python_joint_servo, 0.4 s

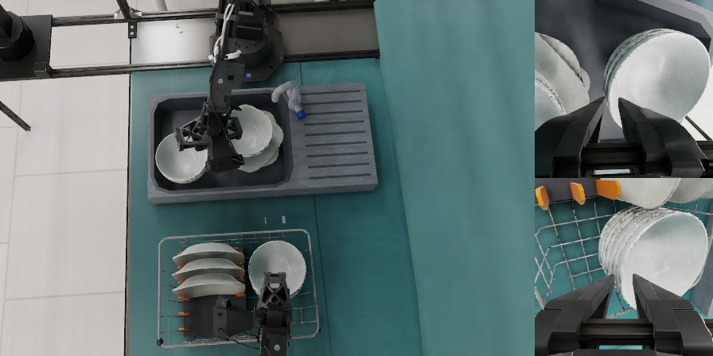R joints -8 -35 51 2 51 -96, 34 -221 148, 3 38 -93, 6 92 38, 16. L joints -12 -3 32 -16 54 -18, -112 153 102, -25 -8 -97, -93 -25 26, 12. Camera 14 -285 1275, 2 29 -96, 100 -6 0
right.servo_j([-0.144, -0.607, 0.896, 0.039, 0.886, -1.667])
right.gripper.move(0.016)
left.servo_j([-0.217, -0.059, 0.566, -0.286, 0.951, -0.321])
left.gripper.move(0.012)

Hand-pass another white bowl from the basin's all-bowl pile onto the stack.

right.servo_j([-0.143, -0.612, 0.886, 0.041, 0.910, -1.675])
right.gripper.move(0.018)
left.servo_j([-0.217, -0.059, 0.566, -0.285, 0.947, -0.321])
left.gripper.move(0.000)
